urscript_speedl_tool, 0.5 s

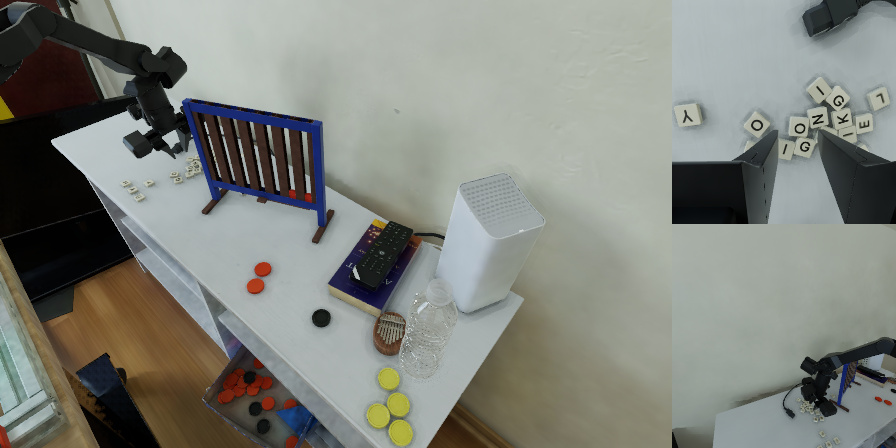R -387 509 779, 0 98 20, 71 -14 69, 28. Camera 567, -1 70 72, 100 1 0

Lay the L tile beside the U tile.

speedl(in_tool([0.027, 0.105, 0.035, -0.40, 0.39, 1.64]), a=5)
rq_move(171)
